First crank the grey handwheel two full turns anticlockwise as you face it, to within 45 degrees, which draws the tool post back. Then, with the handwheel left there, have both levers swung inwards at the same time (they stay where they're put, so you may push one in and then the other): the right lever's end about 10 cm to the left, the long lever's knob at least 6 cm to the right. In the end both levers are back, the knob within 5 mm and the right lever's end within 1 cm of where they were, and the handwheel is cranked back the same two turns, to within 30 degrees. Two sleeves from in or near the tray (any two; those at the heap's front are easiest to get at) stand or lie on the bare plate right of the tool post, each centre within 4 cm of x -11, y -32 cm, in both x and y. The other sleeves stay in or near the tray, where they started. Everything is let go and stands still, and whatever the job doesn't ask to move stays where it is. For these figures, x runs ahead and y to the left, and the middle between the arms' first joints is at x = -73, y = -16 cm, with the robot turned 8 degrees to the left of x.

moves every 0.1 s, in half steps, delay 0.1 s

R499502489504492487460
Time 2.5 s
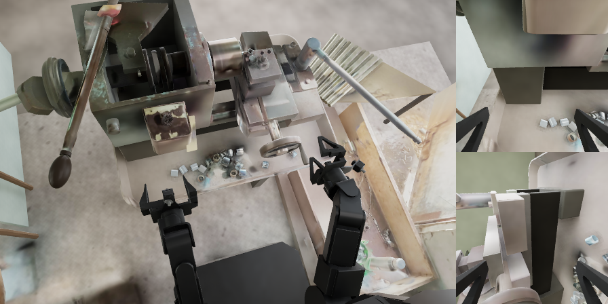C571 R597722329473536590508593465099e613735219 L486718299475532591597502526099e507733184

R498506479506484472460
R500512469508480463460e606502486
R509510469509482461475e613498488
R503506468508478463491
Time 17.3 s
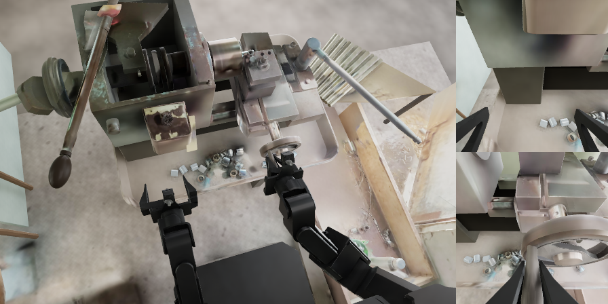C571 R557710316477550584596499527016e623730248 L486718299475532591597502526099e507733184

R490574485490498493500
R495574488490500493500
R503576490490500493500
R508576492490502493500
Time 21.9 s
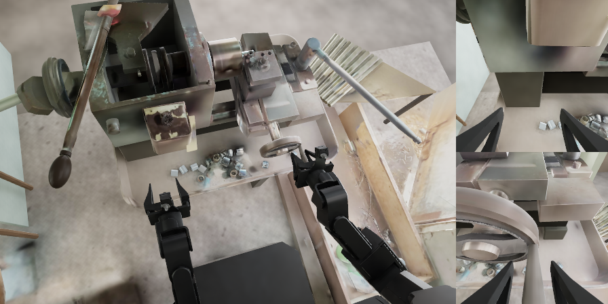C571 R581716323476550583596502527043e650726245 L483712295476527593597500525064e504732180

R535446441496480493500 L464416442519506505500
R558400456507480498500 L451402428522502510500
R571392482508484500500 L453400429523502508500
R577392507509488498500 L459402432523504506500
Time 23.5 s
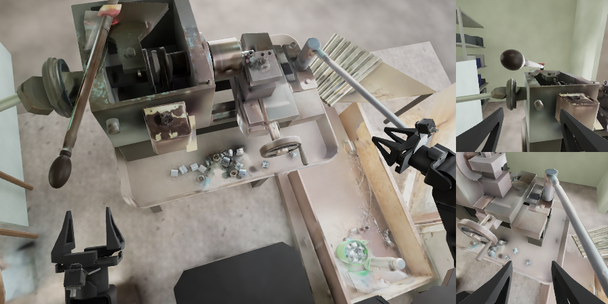C571 R622676325450551570582501558043e696688244 L455655271488480597599500512065e473715166

R564508516497496495500 L469458535508502500500
R592508528498502493500 L464440546510504503500
R563506520 L473468530
R561512519497502497500 L482480541
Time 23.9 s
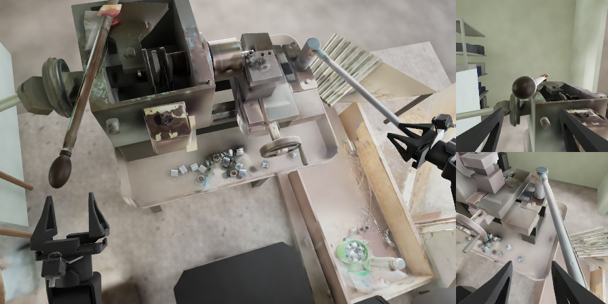C571 R634677329449552568580501560043e700684238 L449645277489473596599500512065e466712176

R562512515499494496500 L488484559
R580516524495500495500 L486474567
R563512522495502496500 L487480546
R537522515499500498500 L491496525
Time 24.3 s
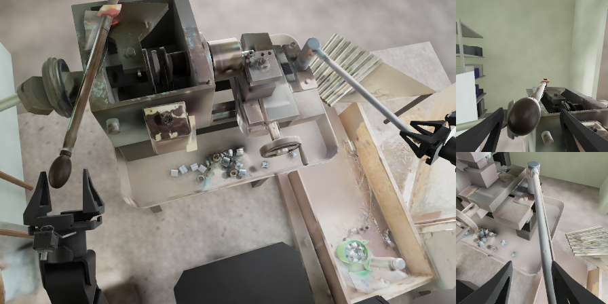C571 R644679332446552566577501564043e702682235 L448642287490473596599499511065e461709184

R519532505499496498500 L493500509
R515540504497496497500 L495500503
R513534504 L496500501
R512532503499500498500 L496498501
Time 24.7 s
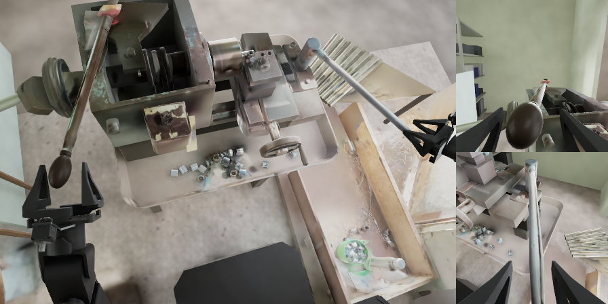C571 R646682333444551565575499566043e702682234 L447642288490474596599499510065e460709186

R506532500498498499500 L496498501
R504534499 L496500501
R506532500496498499500 L496498501
R504530499 L496498501
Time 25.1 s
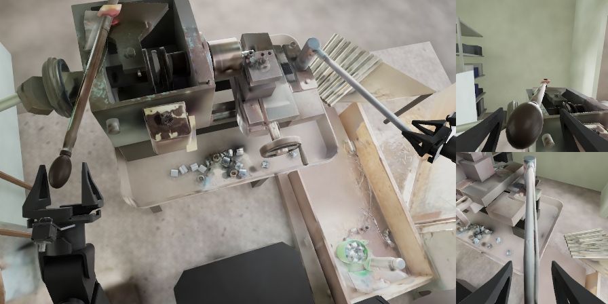C571 R647685333442550564574499568043e702683234 L447642288490474596599499510065e460709186

R506528500496498499500 L496498501
R503524497 L496498501
R503518497 L496498501
R501516496
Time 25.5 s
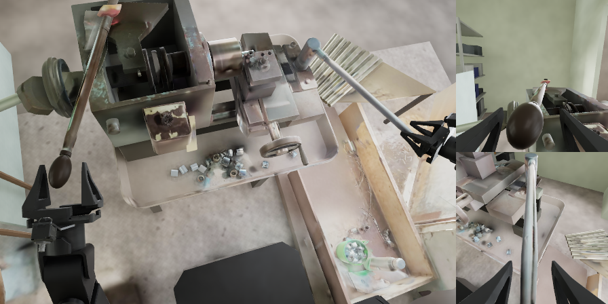C571 R647686334441550564573499568043e702683234 L447642288490474596599499511065e460709186

R501514496
R501514496
R501514496
R501514496
R499514496
R499510498
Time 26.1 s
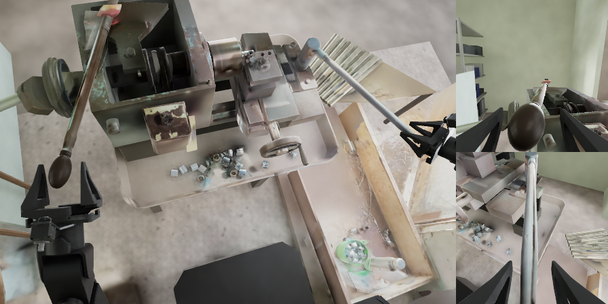C571 R648688333441551563573500568043e702683234 L447642288489474596599500511065e460708186

R500506500
R500504500
R500504500
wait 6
R500500500500500500495 L500500500500500500495
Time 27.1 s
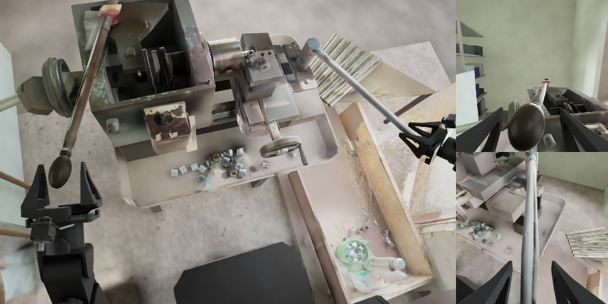C571 R647688333441551563573500568043e702683233 L447642288489474596599500511065e460708186

R501502498500500500495 L500500500502500501495
R500500500500500500492 L500500500500500500492
R500500500500500500492 L500502500501500498492
R500498500500500500492 L502500501500500500492
